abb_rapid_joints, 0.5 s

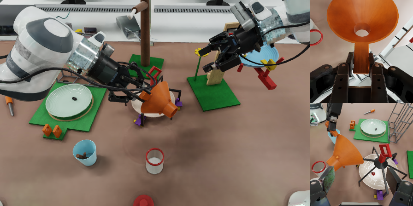R joints 7 -23 17 -145 75 123 -109, 377 -169 332, 0 81 -59, 100 0 0, 78. L joints -25 -9 -29 -139 -84 143 -15, 279 16 280, -12 -78 -62, 52 -58 63, 24. Camera -134 6 728, 65 -4 -76, -2 -100 3
T_ROB_R: MoveAbsJ [6.7,-22.9,17.5,-145.1,74.8,123.0,-109.5], vmax, fine, tool0;
T_ROB_R: g_MoveTo 77.9;
T_ROB_L: MoveAbsJ [-24.5,-9.3,-28.9,-139.4,-84.0,142.8,-14.6], vmax, fine, tool0;
T_ROB_L: g_MoveTo 24.4;

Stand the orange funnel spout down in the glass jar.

T_ROB_R: MoveAbsJ [6.1,-22.6,17.5,-144.3,74.7,121.4,-109.6], vmax, fine, tool0;
T_ROB_R: g_MoveTo 77.7;
T_ROB_L: MoveAbsJ [-24.2,-10.0,-27.6,-140.8,-79.8,139.0,11.1], vmax, fine, tool0;
T_ROB_L: g_MoveTo 0.4;
